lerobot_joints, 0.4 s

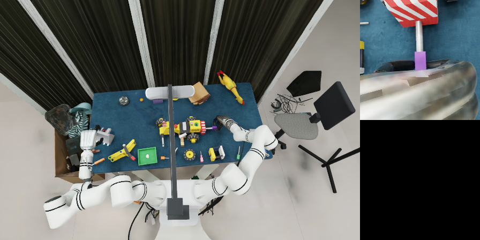R joints 46 -74 8 -74 -54 20 6, 443 -269 31, -21 57 -79, 97 3 -23, 17, tips -5 93 117, -20 110 146, -18 82 83, -33 77 73, -53 77 67. L joints 13 -64 -32 -97 102 66 1, 354 432 240, 58 -34 -74, 81 12 58, 49, tips -3 85 144, 13 129 162, 19 77 104, 39 77 99, 54 76 80. Camera -154 7 1356, 45 -3 -89, -6 -100 0
{"right_j1.pos": 45.9, "right_j2.pos": -73.9, "right_j3.pos": 8.1, "right_j4.pos": -74.1, "right_j5.pos": -53.5, "right_j6.pos": 20.4, "right_j7.pos": 5.7, "right_grip.pos": 17, "right_thumb_x.pos": -5.0, "right_thumb_y.pos": 93.1, "right_thumb_z.pos": 117.1, "right_index_x.pos": -19.7, "right_index_y.pos": 110.4, "right_index_z.pos": 146.4, "right_middle_x.pos": -18.0, "right_middle_y.pos": 82.2, "right_middle_z.pos": 82.6, "right_ring_x.pos": -32.6, "right_ring_y.pos": 77.3, "right_ring_z.pos": 73.1, "right_little_x.pos": -52.5, "right_little_y.pos": 77.2, "right_little_z.pos": 67.4, "left_j1.pos": 13.4, "left_j2.pos": -64.2, "left_j3.pos": -32.1, "left_j4.pos": -97.1, "left_j5.pos": 101.6, "left_j6.pos": 65.8, "left_j7.pos": 1.2, "left_grip.pos": 48, "left_thumb_x.pos": -3.4, "left_thumb_y.pos": 85.0, "left_thumb_z.pos": 144.2, "left_index_x.pos": 12.9, "left_index_y.pos": 128.6, "left_index_z.pos": 161.7, "left_middle_x.pos": 19.5, "left_middle_y.pos": 76.8, "left_middle_z.pos": 104.5, "left_ring_x.pos": 39.0, "left_ring_y.pos": 77.0, "left_ring_z.pos": 98.7, "left_little_x.pos": 54.2, "left_little_y.pos": 75.6, "left_little_z.pos": 80.5}

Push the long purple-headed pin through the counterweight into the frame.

{"right_j1.pos": 48.8, "right_j2.pos": -73.1, "right_j3.pos": 3.8, "right_j4.pos": -77.6, "right_j5.pos": -43.9, "right_j6.pos": 24.6, "right_j7.pos": 1.1, "right_grip.pos": 0, "right_thumb_x.pos": -5.1, "right_thumb_y.pos": 92.7, "right_thumb_z.pos": 118.0, "right_index_x.pos": -19.6, "right_index_y.pos": 109.8, "right_index_z.pos": 146.1, "right_middle_x.pos": -18.0, "right_middle_y.pos": 82.2, "right_middle_z.pos": 82.6, "right_ring_x.pos": -32.6, "right_ring_y.pos": 77.3, "right_ring_z.pos": 73.1, "right_little_x.pos": -52.5, "right_little_y.pos": 77.2, "right_little_z.pos": 67.4, "left_j1.pos": 13.4, "left_j2.pos": -64.2, "left_j3.pos": -32.1, "left_j4.pos": -97.1, "left_j5.pos": 101.6, "left_j6.pos": 65.8, "left_j7.pos": 1.2, "left_grip.pos": 49, "left_thumb_x.pos": -3.4, "left_thumb_y.pos": 85.3, "left_thumb_z.pos": 144.0, "left_index_x.pos": 12.8, "left_index_y.pos": 129.1, "left_index_z.pos": 161.8, "left_middle_x.pos": 19.5, "left_middle_y.pos": 76.8, "left_middle_z.pos": 104.5, "left_ring_x.pos": 39.0, "left_ring_y.pos": 76.9, "left_ring_z.pos": 98.6, "left_little_x.pos": 54.2, "left_little_y.pos": 75.6, "left_little_z.pos": 80.4}
